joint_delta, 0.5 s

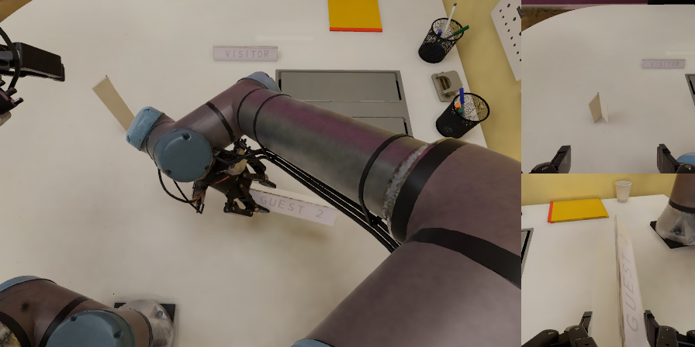R joints 131 -69 101 -81 -115 -26, 294 2 110, -18 -70 -70, -97 24 1, 56. L joints 72 -127 113 -104 -80 -195, 372 345 425, 49 2 -87, 0 -100 -2, 88. Camera 76 2 765, 39 2 -92, 2 -100 -1

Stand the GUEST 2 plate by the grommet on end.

R348188712217721252479 L500500500500500500499
